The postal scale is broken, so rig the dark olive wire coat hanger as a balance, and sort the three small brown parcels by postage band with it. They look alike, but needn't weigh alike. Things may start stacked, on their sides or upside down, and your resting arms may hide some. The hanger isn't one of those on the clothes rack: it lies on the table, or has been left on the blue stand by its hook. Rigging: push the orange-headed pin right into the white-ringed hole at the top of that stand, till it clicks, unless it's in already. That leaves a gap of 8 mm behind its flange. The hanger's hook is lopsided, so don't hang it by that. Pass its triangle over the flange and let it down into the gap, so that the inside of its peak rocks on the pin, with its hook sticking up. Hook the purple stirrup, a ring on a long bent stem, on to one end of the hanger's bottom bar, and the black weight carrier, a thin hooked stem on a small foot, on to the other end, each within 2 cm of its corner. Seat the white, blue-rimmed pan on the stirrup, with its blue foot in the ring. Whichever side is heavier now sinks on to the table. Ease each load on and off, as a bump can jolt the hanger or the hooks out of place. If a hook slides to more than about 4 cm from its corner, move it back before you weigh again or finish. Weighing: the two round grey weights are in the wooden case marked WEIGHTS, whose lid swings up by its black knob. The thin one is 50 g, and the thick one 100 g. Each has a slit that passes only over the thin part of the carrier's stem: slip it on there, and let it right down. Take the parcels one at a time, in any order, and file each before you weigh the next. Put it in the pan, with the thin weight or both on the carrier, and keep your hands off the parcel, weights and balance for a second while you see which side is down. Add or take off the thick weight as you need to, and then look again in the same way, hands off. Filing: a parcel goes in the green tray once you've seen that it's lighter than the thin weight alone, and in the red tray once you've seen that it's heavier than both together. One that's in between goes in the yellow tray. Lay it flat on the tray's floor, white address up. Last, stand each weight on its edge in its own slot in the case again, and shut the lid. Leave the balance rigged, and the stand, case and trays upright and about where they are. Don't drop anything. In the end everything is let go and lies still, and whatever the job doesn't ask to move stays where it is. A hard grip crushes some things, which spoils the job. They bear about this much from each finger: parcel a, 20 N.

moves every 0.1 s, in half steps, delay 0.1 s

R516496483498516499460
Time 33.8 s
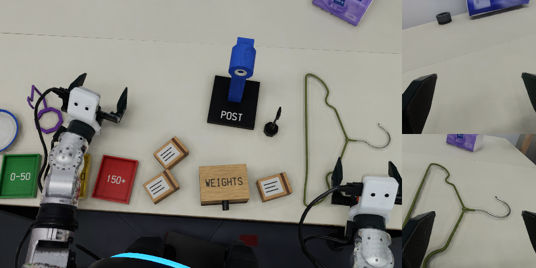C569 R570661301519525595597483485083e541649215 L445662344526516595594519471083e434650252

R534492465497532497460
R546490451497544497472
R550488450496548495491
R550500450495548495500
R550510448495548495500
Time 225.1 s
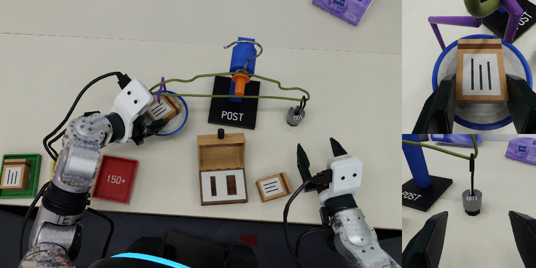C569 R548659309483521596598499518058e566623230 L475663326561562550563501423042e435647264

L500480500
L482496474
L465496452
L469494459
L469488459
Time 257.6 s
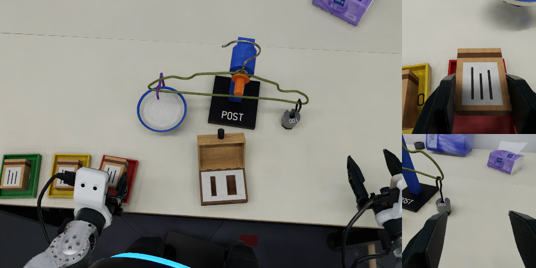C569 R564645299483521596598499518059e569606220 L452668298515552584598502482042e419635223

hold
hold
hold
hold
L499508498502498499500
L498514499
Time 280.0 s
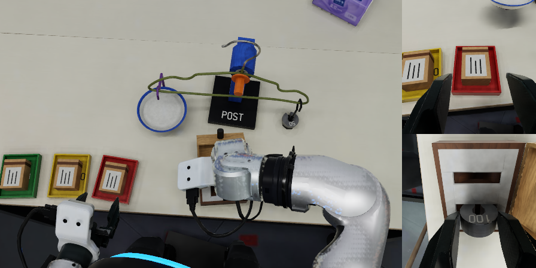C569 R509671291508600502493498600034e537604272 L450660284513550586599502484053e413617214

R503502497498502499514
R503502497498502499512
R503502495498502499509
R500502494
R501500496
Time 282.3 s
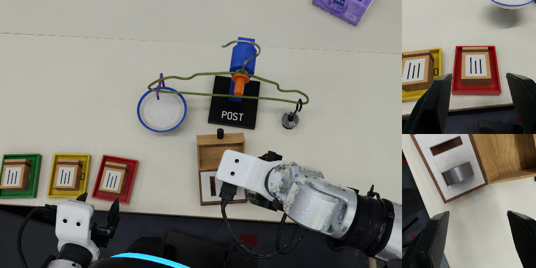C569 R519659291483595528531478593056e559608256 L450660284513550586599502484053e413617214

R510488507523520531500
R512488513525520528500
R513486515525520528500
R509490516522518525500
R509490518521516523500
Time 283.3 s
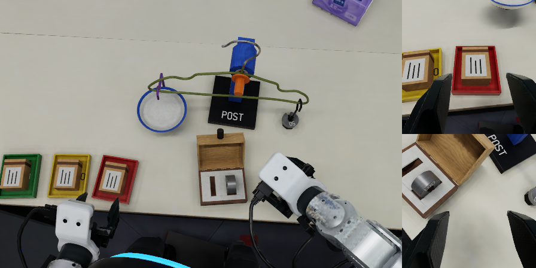C569 R526659295465573559566474570056e568613233 L450660284513550586599502484053e413617214

R520504526517516516500
R524510533523520521500
R529514542526524526500
R532518547527528528500
R537516550529528527500
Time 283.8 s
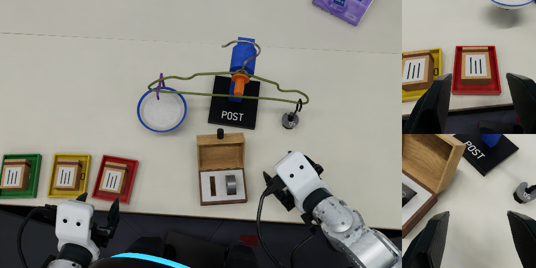C569 R530663301465559573580479556056e567619229 L450660284513550586599502484053e413617214

R538518547529528527500
R540520545527528528500
R536518540524526524500
R535516534521524521500
R530514525517520516500
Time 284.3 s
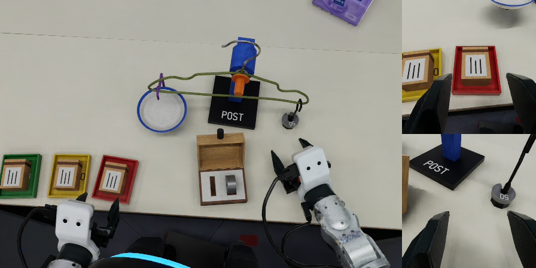C569 R536667310470539587592489537056e562631228 L450660284513550586599502484053e413617214

R520510513511512509500
R515508508509508508500
R513508509509508508500
R511510509509508510500
R512510507509508508500
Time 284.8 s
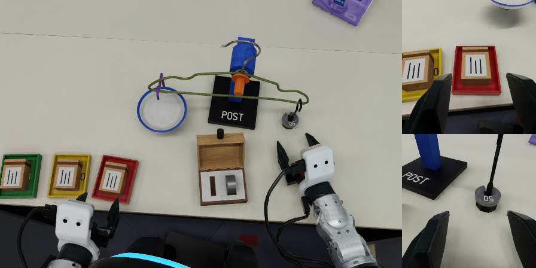C569 R540670315477528593597496526056e558637230 L450660284513550586599502484053e413617214

R512508507507508509500
R510508507507508509500
R508506506506508507500
R505502503505504503500
hold
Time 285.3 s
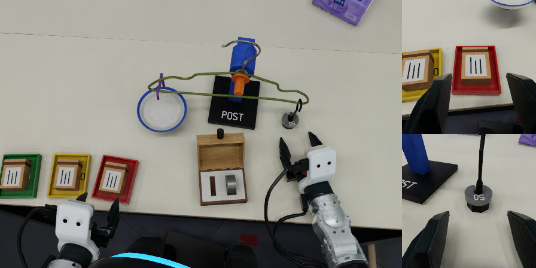C569 R542672317481522596598500519056e554640231 L450660284513550586599502484053e413617214

hold
R496498499
R496498499
R498498499
hold
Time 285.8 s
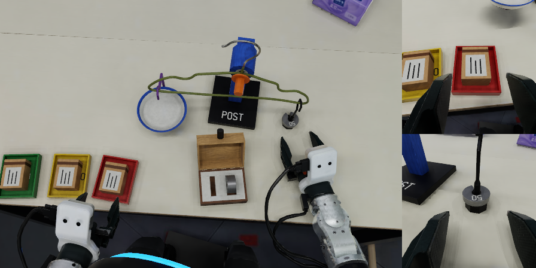C569 R543672317481522596598500519056e554640232 L450660284513550586599502484053e413617214

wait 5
R496502516
R494504529
R495508535
R501512525498502501500
R502512520
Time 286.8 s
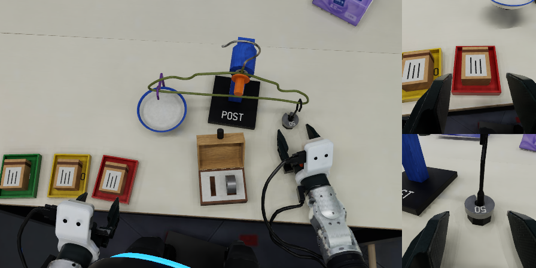C569 R541671321481520596598501520056e552641235 L450660284513550586599502484053e413617214

R501506518
R499504519
R499504519
R497504520
R499504517
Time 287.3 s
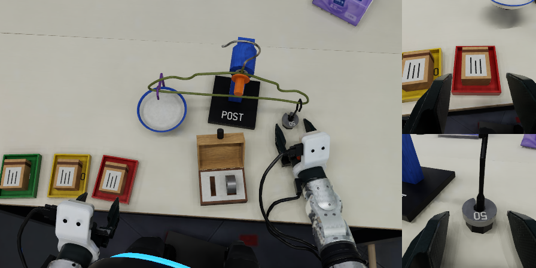C569 R541673325481520596598501519056e550642239 L450660284513550586599502484053e413617214

R499502511
R502500506
R501498504499500498493
R499498504499500498493
R499498504499500498486
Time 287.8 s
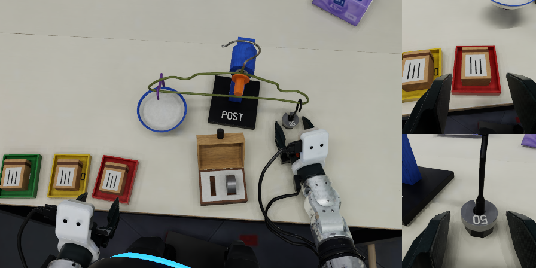C569 R541673326481521596598501519052e549642241 L450660284513550586599502484053e413617214

R499498504499500498486
R499498502500498500486
R498500501500500500486
R500500500500500500486
R500500500500500500486
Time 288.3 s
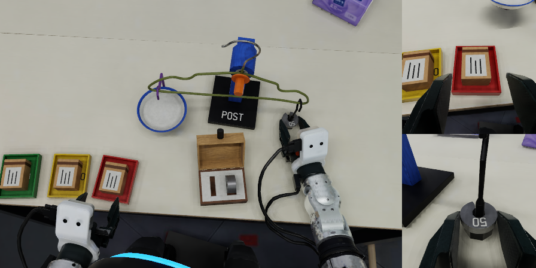C569 R540673327481521596598501519034e549642241 L450660284513550586599502484053e413617214

R500500500500500500493
R500500500500500500493
R500500500500500500493
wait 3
R508490500
R516480498
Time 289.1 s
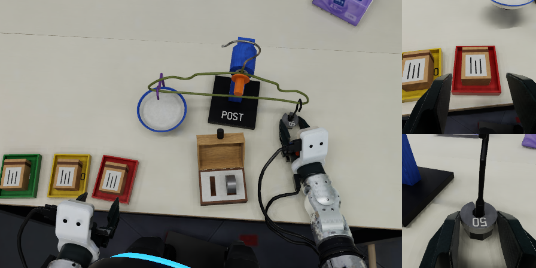C569 R541673327481521596598500519034e549642241 L450660284513550586599502484053e413617214

R516468498
R512462499
R506460500
R502458499
R500456500
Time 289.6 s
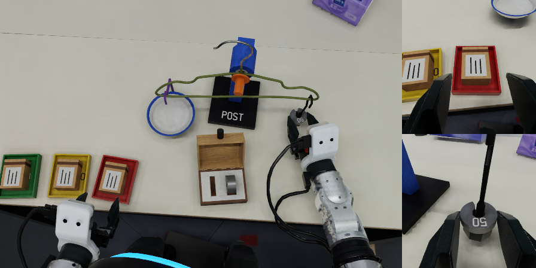C569 R543667326481522596598499520034e553639239 L450660284513550586599502484053e413617214

R500456500
R503470489
R506482477
R507490475
R506490486
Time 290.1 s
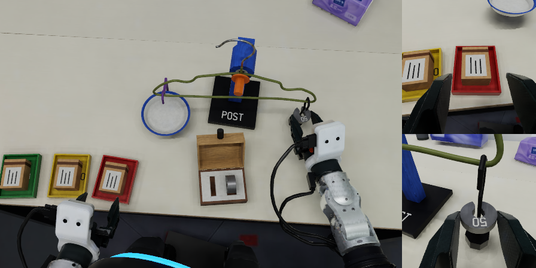C569 R543661324481523595598499520034e557636236 L450660284513550586599502484053e413617214

R505490490
R507492488
R510492483
R508490483
R508490485
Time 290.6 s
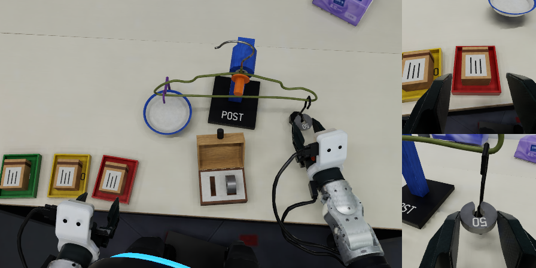C569 R544662320480523595598500520034e558635233 L450660284513550586599502484053e413617214

R507490490
R507490496
R506490500
R506492500
R506494500
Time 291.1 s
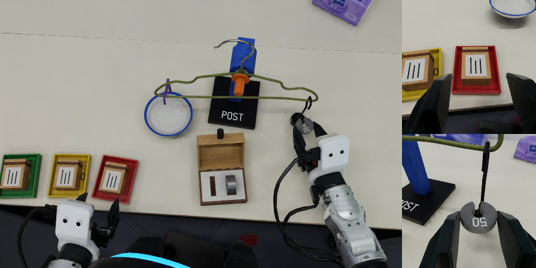C569 R544661319480522595598500520034e559635231 L450660284513550586599502484053e413617214

R506494500
R506496500
R504498499
hold
hold
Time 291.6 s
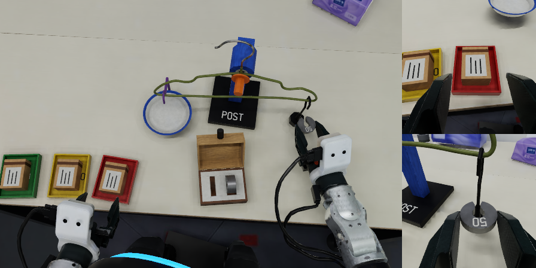C569 R545660319481521596598500519034e559635231 L450660284513550586599502484053e413617214

hold
hold
hold
hold
hold
hold
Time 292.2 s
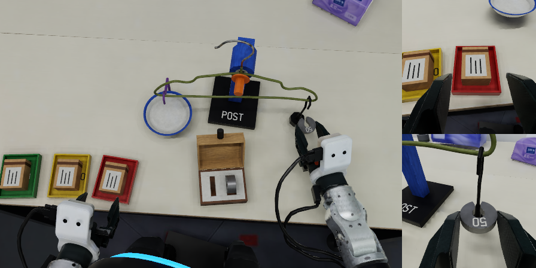C569 R545660319481521596598500519034e560634230 L450660284513550586599502484053e413617214

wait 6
R489470470497498497490
R478440438496494495490
R462440434490484488490
R449458452487476485490
R456482469484476482490
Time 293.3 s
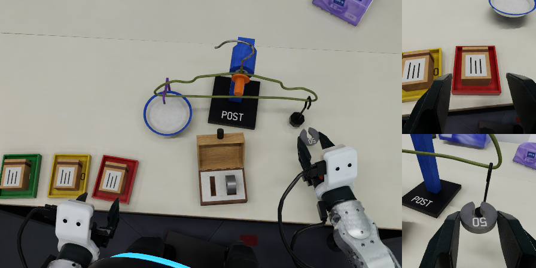C569 R542653309478526594597495524034e564627223 L450660284513550586599502484053e413617214

R466496474484478482490
R467502478482478480490
R469508478479476477490
R466512474478474475490
R465516473476472474490
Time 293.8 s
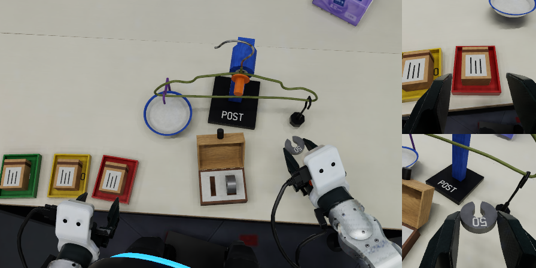C569 R535650304467541585589484543034e568618224 L450660284513550586599502484053e413617214

R467516472475472472490
R469516473475472472490
R471520471475472472490
R471520471475474470490
R473520470475474470490
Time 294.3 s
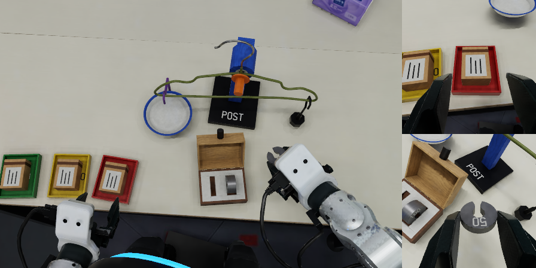C569 R527651300460558571575477562034e569613229 L450660284513550586599502484053e413617214

R473520470473474470490
R475522470473474470490
R475520470473474470490
R477520469475474470490
R479520471474474468490
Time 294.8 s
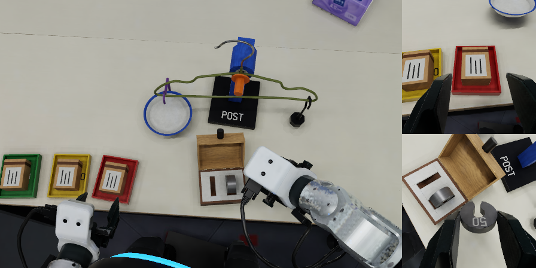C569 R519653294460576551553474580034e567611239 L450660284513550586599502484053e413617214

R480518473474474468490
R480518474474476468490
R482516474474476468490
R483516476476478467490
R486514479477480469490
